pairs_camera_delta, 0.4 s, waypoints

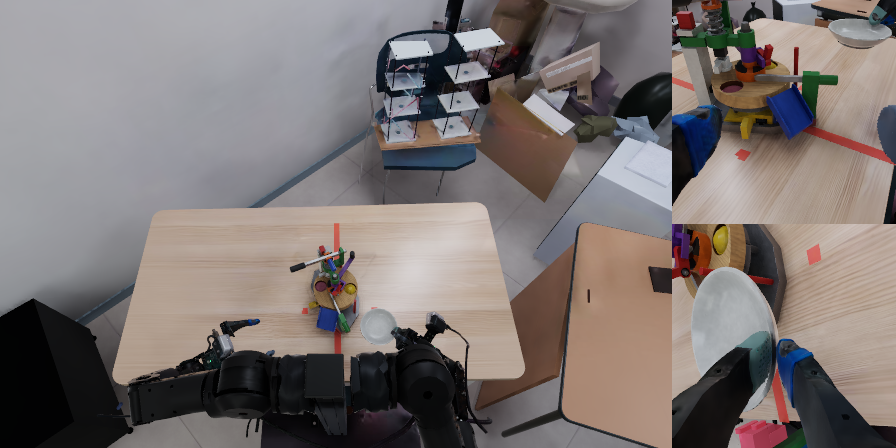R 164 287 1079, -40 -20 90, 73 52 44, 5. L -185 290 1041, 87 -41 27, 49 74 -46, 83. Camera 1224, -2 -52 -86

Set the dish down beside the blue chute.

R: position x=-69 y=+3 z=-3 rotation rx=-0.6 ry=-3.2 rz=-4.4 grip=-5 | L: position x=+0 y=+0 z=+0 grip=+1
